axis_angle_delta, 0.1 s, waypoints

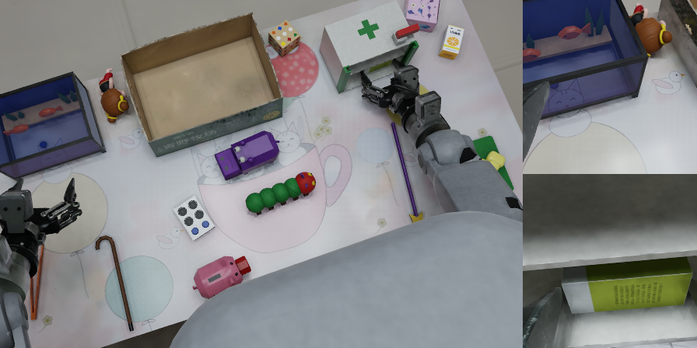R 515 -369 24, 87 5 -49, 7 -100 2, 75. L 418 322 232, 77 -24 -59, -29 -96 1, 88. Camera 99 33 1221, 21 -7 -97, -31 -95 0

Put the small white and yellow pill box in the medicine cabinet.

right position: -4.9 -0.7 1.1; rotation: -0.30 0.66 0.68 0.4; gripper: 7.4
